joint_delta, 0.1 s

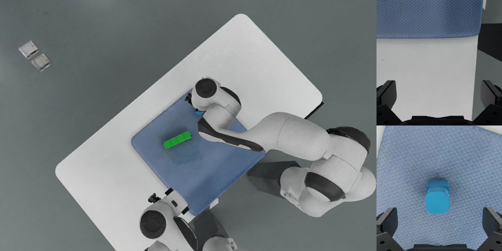R joints 8 9 6 -122 0 132 40, 546 -111 123, 1 2 -100, -94 -33 -1, 85. L joints 0 -41 0 -145 0 101 44, 323 254 286, -5 -1 -100, -100 -2 5, 85. Camera 389 93 1402, 10 -9 -99, -65 -76 0

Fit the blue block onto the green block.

R503515499512486497504500
